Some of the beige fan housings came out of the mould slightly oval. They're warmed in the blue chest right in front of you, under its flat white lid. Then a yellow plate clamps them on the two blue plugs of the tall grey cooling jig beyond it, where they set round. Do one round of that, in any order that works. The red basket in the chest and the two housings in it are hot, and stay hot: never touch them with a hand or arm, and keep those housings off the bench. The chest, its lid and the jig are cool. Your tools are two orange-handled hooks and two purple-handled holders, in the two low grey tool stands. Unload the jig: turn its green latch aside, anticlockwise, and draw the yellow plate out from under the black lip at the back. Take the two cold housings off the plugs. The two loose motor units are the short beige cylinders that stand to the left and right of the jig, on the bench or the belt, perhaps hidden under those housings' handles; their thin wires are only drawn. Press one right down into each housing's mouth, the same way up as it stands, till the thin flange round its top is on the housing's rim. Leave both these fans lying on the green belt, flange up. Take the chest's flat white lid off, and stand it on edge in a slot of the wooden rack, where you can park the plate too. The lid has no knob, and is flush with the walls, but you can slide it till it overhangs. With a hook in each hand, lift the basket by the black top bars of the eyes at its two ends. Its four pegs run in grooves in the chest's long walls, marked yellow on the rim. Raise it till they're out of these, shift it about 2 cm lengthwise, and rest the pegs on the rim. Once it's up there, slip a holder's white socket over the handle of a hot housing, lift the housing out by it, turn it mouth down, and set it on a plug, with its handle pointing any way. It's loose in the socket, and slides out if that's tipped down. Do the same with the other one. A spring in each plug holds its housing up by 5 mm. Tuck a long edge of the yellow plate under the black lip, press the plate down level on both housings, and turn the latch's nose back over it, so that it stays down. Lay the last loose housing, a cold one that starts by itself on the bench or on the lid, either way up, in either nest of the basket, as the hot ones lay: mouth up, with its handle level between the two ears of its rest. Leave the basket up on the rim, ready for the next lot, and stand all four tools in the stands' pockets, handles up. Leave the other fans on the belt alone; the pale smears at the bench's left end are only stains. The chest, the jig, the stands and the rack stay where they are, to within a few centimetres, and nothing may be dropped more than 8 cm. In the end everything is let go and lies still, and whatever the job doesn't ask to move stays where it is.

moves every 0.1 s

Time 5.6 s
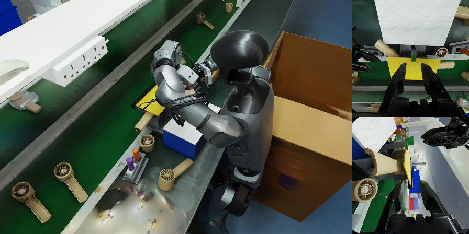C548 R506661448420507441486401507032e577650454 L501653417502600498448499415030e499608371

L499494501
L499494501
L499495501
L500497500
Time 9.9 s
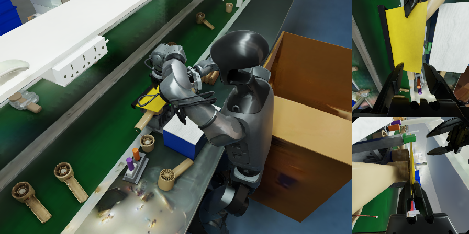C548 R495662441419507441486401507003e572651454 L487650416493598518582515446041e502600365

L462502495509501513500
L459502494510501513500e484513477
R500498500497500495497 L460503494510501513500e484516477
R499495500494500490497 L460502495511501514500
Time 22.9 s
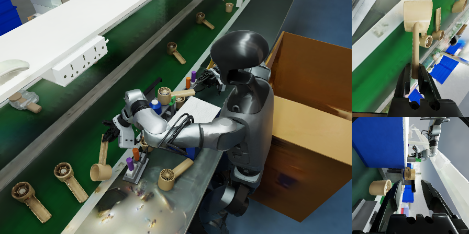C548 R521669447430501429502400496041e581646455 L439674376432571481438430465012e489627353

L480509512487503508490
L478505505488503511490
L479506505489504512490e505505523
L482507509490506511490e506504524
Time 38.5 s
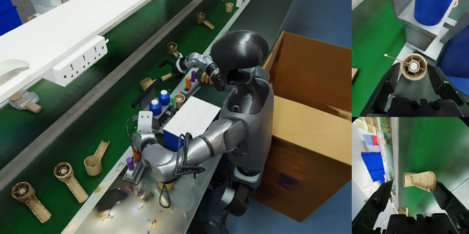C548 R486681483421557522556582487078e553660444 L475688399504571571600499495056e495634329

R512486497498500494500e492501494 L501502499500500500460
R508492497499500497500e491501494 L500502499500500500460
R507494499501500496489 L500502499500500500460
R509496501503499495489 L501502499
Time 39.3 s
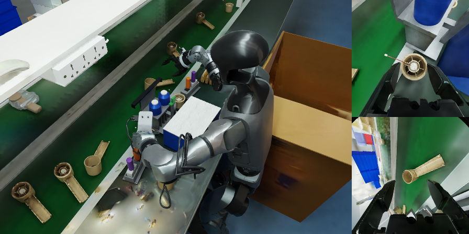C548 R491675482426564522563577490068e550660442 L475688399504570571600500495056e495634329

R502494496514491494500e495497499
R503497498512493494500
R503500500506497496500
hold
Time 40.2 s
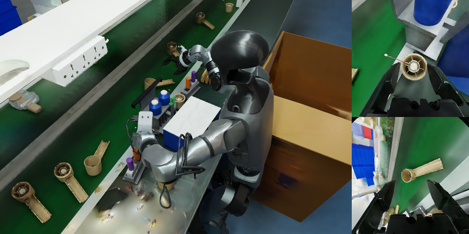C548 R492674481428565524567574503068e549660442 L475688399504570572600500495056e495633329

hold
R500498499506496497500 L498489498499498500490
R502496497513492494500 L496477497499497500490
R502496496515490493500 L485470490500491500490
R502497496515490493500 L476467490502488500490
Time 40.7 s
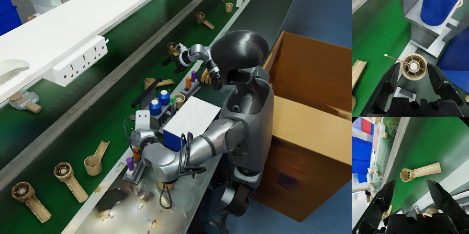C548 R492673480429565527570568519068e550659443 L471684395498573568600500503056e496631327

R502499497512492494500 L475471490502487501490
R502499497511492494500 L473476488502487501490
R502499496511492494500 L470478483501485502490
R503499497511492495500 L469479484501486503490
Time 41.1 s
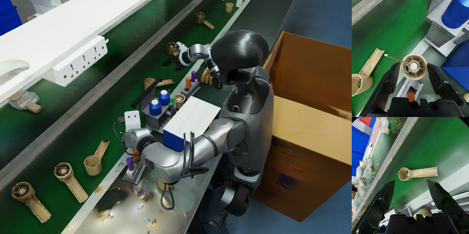C548 R493672480431566530572559536068e551658444 L462680388486576564598501519056e498628325

R502499496511492495500 L470480482501486503490
R503500496512491494500 L469482479501485503490
R503500496511492494500 L470482479501485503490
R503500496511492494500 L471482479501485504490
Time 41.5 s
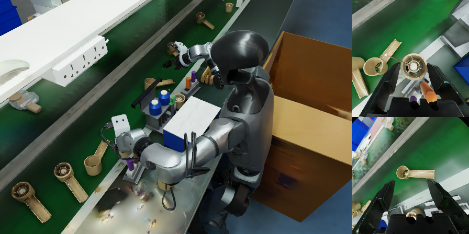C548 R494671478432566532571548551068e552658446 L452678379474578557593504537056e499626324

R503500496511492494500 L470482476501485504490e503501496
R504501497511493495500e513499507 L472482478502486504490e503502496
R504501497511492495500e515498508 L472480477501486505490
R501499494511491495500 L471477476501485507490
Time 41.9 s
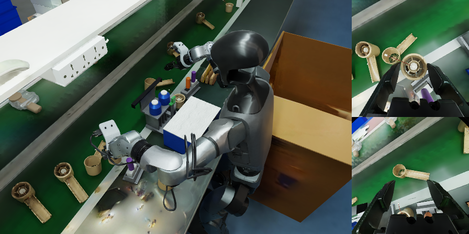C548 R496671478434566536569534564068e556657448 L444676369463579549585507553056e499627323

R499499492509491496500 L474481475500486506490
R503500493511491494500 L475482477501487506490
R505501496514491493500 L476483478501487505490
R506501495516490492500e515494509 L483484486502491505490
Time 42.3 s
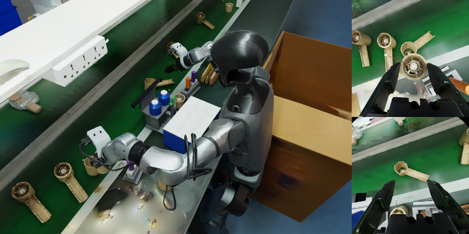C548 R496671476434565538562517577068e558656449 L437674359453579539575512565056e499626323

R506501495517490492500e517493510 L490486496503496504490
R504501492516489493500 L495488503503500503490
R502501489515488494500 L496489504503501503490
R505501493517490494500 L496489505504501503490
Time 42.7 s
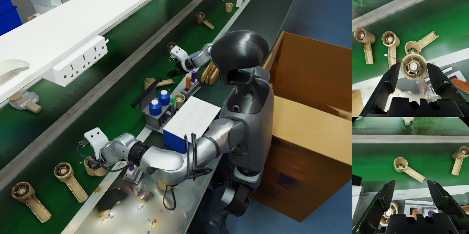C548 R498671473434563542550495587068e563654452 L436673358452579537573513567056e499626323

R507501495518491494500 L496488506504501503490
R508500494519491496500e520494506 L496490505503501503490
R509500494519490497500e523493506 L498494502
R508500492518489500500 L499497501
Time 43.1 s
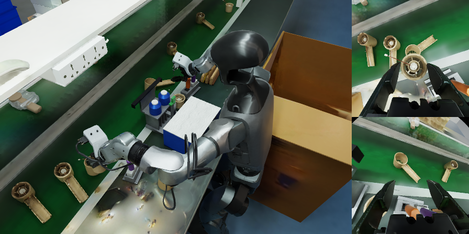C548 R502673470432557546535471589068e570652454 L435671359450577540573513567056e499626323

R507499490517488502500
R509496491518488504500
R510495489517487505500
R514494485515485508500
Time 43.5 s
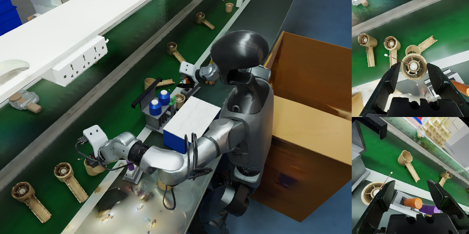C548 R507675465424549543520454587068e581650453 L435670359450577540573513567056e500626323

R517493482514484511500
R520491478508484513500
R521488476503484514500
R517486481501487513500
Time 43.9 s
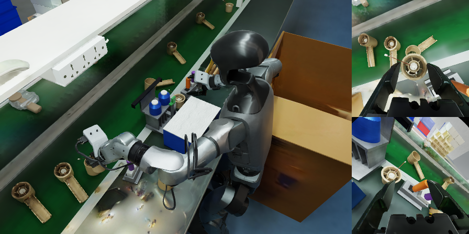C548 R517678457414541530508452587068e597644448 L435670359450577540573513567056e500626323

R513488485495489511500
R512493489491491506500
R510497496492494503500
R505500499490495501500
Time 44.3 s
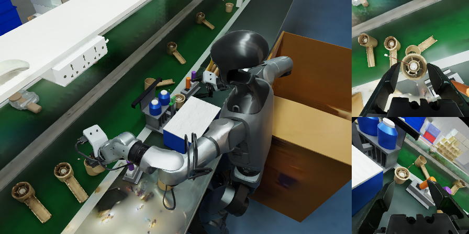C548 R521677451409538516500462592068e604640444 L435670359450577540573513567056e500626323

R504505500485496498500
R505506503488498498500e501493501
R502506505488498497500
R500507505487498497500
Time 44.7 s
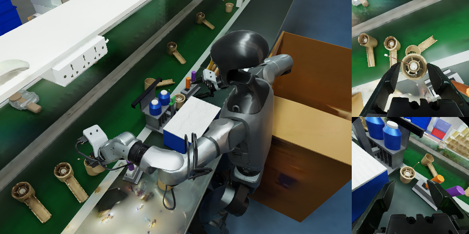C548 R521679450410543503493477597068e604638445 L435670359450577540573513567056e500626323

R500508505487499497500
R500507505489500497500
R499507506490500497500
R499508506489500496500
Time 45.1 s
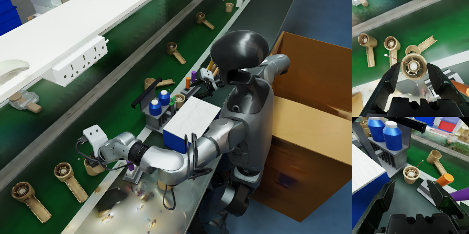C548 R519681449411545494489492599068e602639447 L435670359450577540573513567056e500626323

R499509507489501496500
R501506507493502497500
R502503507497503498500
R503501507
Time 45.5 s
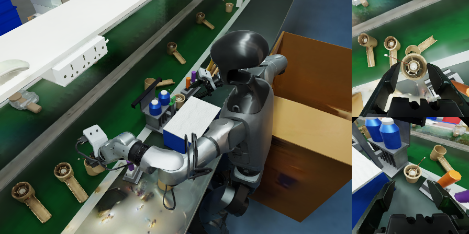C548 R519683449412547490488500599068e600640448 L435670359450577540573513567056e500626323

R503500507
R502499506
R502499507
R500498506
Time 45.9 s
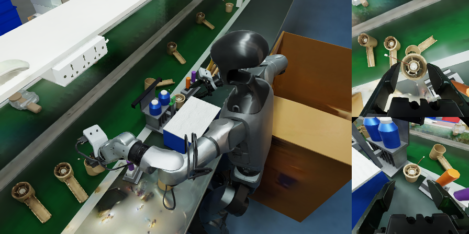C548 R519683450412547491489500599068e600640448 L435670359450577540573513567056e500626323

R501499504
hold
hold
hold
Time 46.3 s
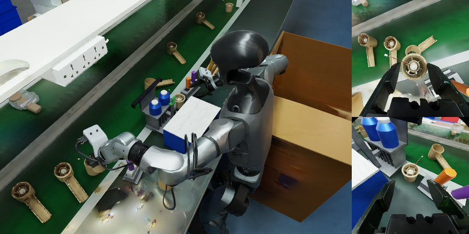C548 R519683451412548491490500600068e600641448 L435670359450577540573513567056e499626324

hold
R489505499 L494501506
R478510498 L487502512
R474518497500500499500 L483502515500500500490
R478523496 L481503511
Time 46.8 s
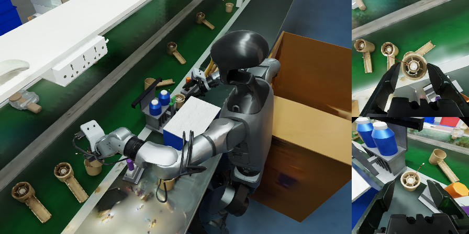C548 R510684450411544491490500600068e594646449 L431671365451576542574512566056e495628329

R481522497501500497500 L482506510
R484520498501499497500 L482509509
R491515499501499497500 L484513504
R498509499 L487516500
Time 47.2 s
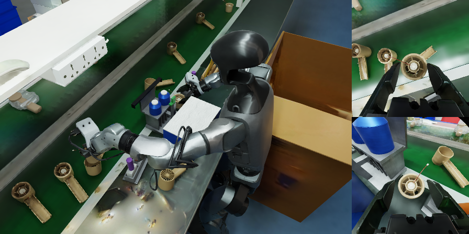C548 R505689449411545491490501600068e589652450 L426674370451577542574511566056e492630336

R501504499501500498460 L491519495
R500501499501500500460 L496518495
R500501499501499500460 L497515495
R500501499501499500460 L498509497
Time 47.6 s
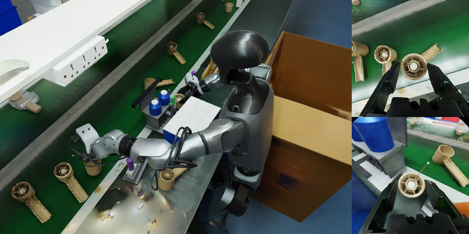C548 R505690449412546491490500600056e589652450 L424680369450577541573512567056e491633338

R500501499501499499460 L498507497
L499508497
L500510497
L500510497
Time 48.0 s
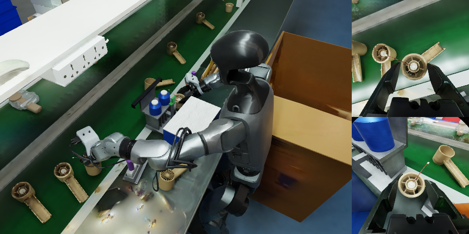C548 R505690449412546491490500599056e588652450 L424683368450576541573512567056e491635338

L499509497
L499508498
L499504498
L500503498
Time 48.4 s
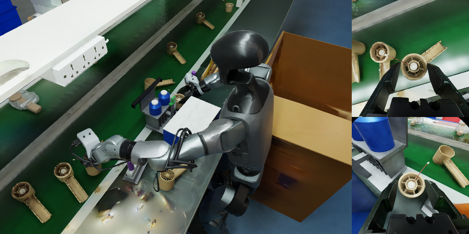C548 R505690449412546491490500599056e588652450 L424685368450576541573512567056e491636339

L500502498
L500502498
L500502498
L501502498
hold
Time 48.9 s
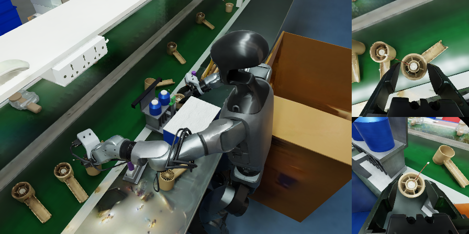C548 R505690449412546491490500599056e588652450 L424685368450576541573512567056e491636339

hold
R499486500
R498471501501499499490
R497472501
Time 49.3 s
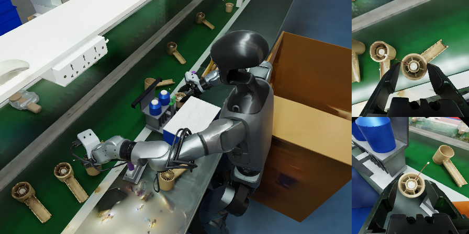C548 R506687449414550490488498599056e588649452 L424685367450577541573512567056e491636338

R490465504500502505490 L499499500501499500516
R487462507500504506490 L500500500501500500516
R486458509500505507490 L500500500501500500513
R484464515498511508490
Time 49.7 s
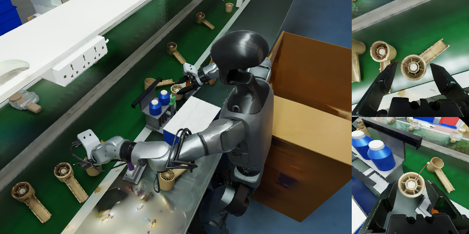C548 R503676451412547495492497600056e587645454 L424685367450576541573513567070e491636338

R481469523496516509490
R480477529496520509490 L501497499505500499500
R482485533495521507490 L502495497510500498500
R482492532495522506490 L502493496513500498500
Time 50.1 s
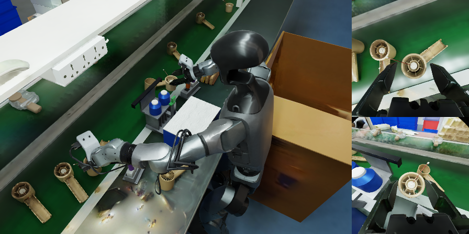C548 R496670460409540512514502599056e581649454 L424685366451575545574508567070e491636337

R482497531495522505490 L502492496514500498500
R482502527494522505490 L501494498510500499471
R482503525494521504490 L500496500505500500471
R481504522494521504490 L499498501502500500484
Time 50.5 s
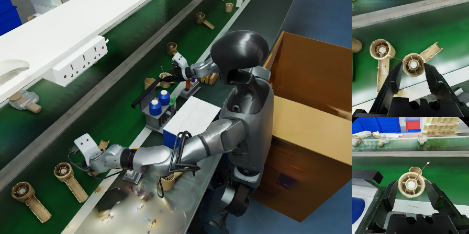C548 R489673467414539532538509592056e573654452 L425683365452570552574500568043e492637335

R482505520495522504490
R489502514497515503490 L499505499
R495496510500508502490 L500511500
R498492507501503503490 L500515498
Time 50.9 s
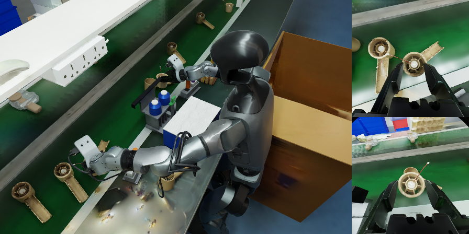C548 R486676470419541543551513585056e567658450 L424685365452570552573500568042e492638336

R497491504501501503490 L499515496
R497491503501501504490 L500511498
R497491503501501503490 L501507499
R497492503500501503490 L502491500500501499488
